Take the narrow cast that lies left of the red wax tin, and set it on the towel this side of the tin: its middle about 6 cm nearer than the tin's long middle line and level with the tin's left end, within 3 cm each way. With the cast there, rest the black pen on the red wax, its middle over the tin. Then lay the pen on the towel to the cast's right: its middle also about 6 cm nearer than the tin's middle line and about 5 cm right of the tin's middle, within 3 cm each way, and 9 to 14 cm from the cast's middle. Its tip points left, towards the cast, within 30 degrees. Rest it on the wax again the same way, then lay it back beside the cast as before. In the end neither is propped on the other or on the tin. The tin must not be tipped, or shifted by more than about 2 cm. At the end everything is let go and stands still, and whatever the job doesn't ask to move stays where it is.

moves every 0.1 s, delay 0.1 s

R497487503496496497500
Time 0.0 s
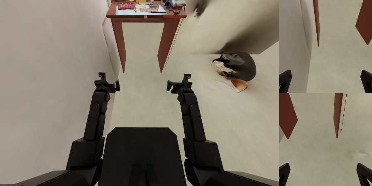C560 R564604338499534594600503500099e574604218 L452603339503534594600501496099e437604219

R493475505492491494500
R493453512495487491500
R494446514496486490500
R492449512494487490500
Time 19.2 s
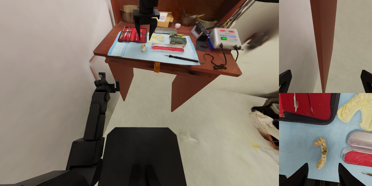C560 R506551357501600501600499504044e559485308 L450607338503534594600501496099e437607218

R494504497
R494504497
R495504497
R496504498
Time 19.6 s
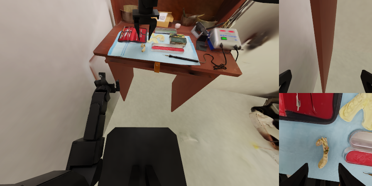C560 R505552356500600500600500504044e559486308 L450607338503534594600501496099e437607218

R498502499
hold
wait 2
R500508498500502500500
R500515497
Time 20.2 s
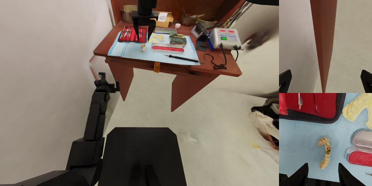C560 R504552357500600501600500503044e559487309 L450607338503534594600501496099e437607218

R500514496498501500500
R500512495
R501509498
R500510498500501500500
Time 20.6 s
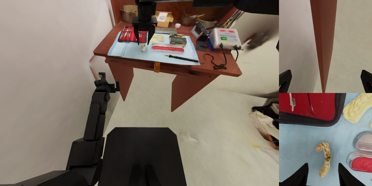C560 R504557356500600501600500502044e559490310 L450607338503534594600501496099e437607218

R500510497
R500507497
R500506497
R500506498
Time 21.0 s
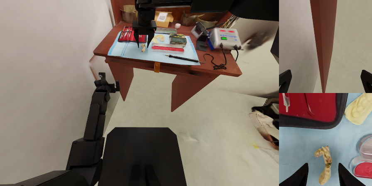C560 R504560356500600501600500500044e559492311 L450607338503534594600501496099e437607218

R501507498
R501505498e503508502
R501502498e503506501
R500501497
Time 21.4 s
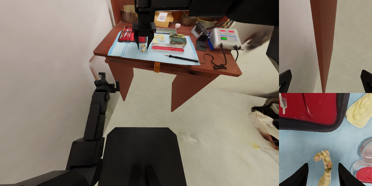C560 R504562356500600501600500501044e559494311 L450607338503534594600501496099e437607218

R502500498
R502500499
R502500499
R502500499
R502500499
hold
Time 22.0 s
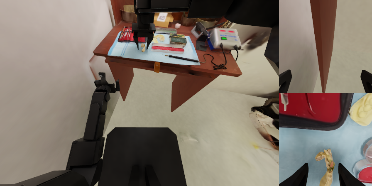C560 R504562355500600501600500501044e559494311 L450607338503534594600501496099e437607218

hold
hold
hold
R501499501500500500462
R501499501500500500462
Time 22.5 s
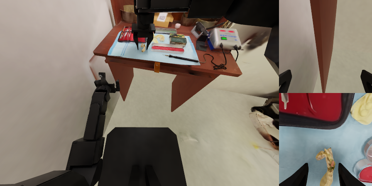C560 R503562355500600500600500501029e559494311 L450607338503534594600501496099e437607218

R501499501500501500477
R501499501500501500484
R501500501500500500484
R501500501500500500484
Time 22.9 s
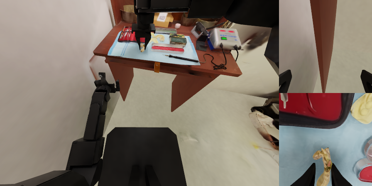C560 R503562355500600500600500501023e559494311 L450607338503534594600501496099e437607218

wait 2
R501492501
R501483501
R503476500501495500490
R504472499502489500490
R512481493502486499490
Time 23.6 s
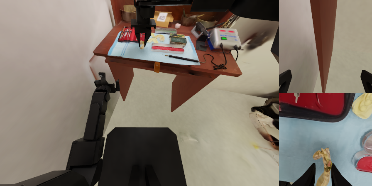C560 R503555354498600498600502509023e561490310 L450607338503534594600501497099e437607218

R515491487502483499490
R517499483501481498490
R516500483501481498490
R515499483501481498490
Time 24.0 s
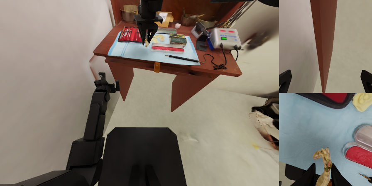C560 R508553348499600499594502534023e570486307 L450607338503534594600501496099e437607218

R516499482501482499490e520486490
R516503484501482499490e518487491
R516506485501482498490
R510507491501489498490
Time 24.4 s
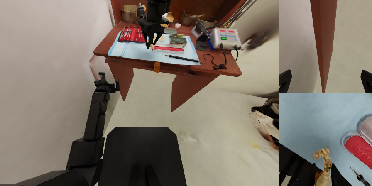C560 R513553342499600499582502558023e577483305 L450607338503534594600501496099e437607218

R506511494501495498490
R502514498501496499490
R503515497500495499490e497499500
R504515498500497499490e497499500
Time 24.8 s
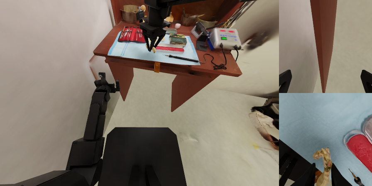C560 R513557341498600501578501563023e578483304 L450607338503534594600501496099e437607218

R506511497
R501507499
R501508499
R501510499
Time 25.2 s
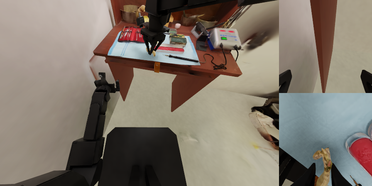C560 R514559341499600501578500563023e578484305 L450607338503534594600501496099e437607218

R501511498
R501510497
R501508498
R501506499
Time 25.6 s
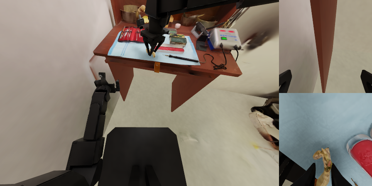C560 R514560341499600500578501563023e578484305 L450607338503534594600501496099e437607218

R501506499
R501505499500498499521
R501505499500498499521
R501504498499499499517
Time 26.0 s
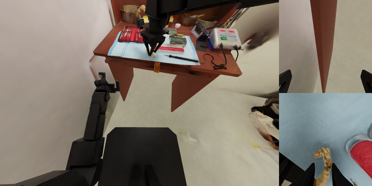C560 R514561341499600501577500564032e578484305 L450607338503534594600501496099e437607218

R500503498
R499502499
hold
hold
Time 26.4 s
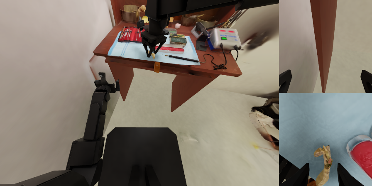C560 R515562341500600500577500564041e578484305 L450607338503534594600501496099e437607218

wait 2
R500488500
R500476500
R511470500501494501500
R522465501503488502500
R536476501503488502500
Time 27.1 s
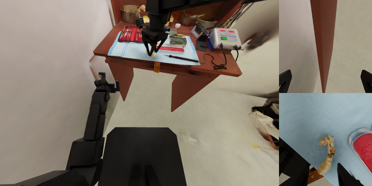C560 R518555339501600498569500573041e582482302 L450607338503534594600501497099e437607218

R540487499502488502500
R531494497501490501500e524489484
R532495497500491500495e521489484
R535492497501488499495
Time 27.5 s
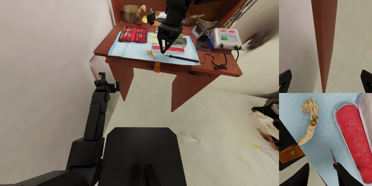C560 R531554337500600498554501584040e594480297 L451607338503534594600501496099e437607218

R532493499502491501500
R530495499501494501500
R523494499501493500500
R521494499501494500500
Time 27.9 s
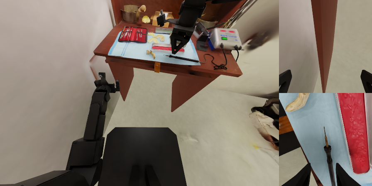C560 R542554336500600499541501591037e601480292 L450607338503534594600501496099e437607218

R519493501502496501500
R514493502502498501500
R512493502502498501500e506493492
R510493502501498500500e504493493
